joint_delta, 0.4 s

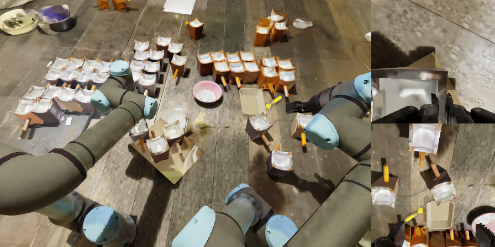R joints 44 -126 112 -96 -70 -42, 377 -371 400, 46 1 -89, 0 100 1, 88. L joints 72 -90 113 -110 -93 52, 463 280 165, -5 -2 -100, 93 35 -6, 11. Camera -101 21 1009, 55 2 -83, 5 -100 1

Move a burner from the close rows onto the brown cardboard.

L499511521468499493490
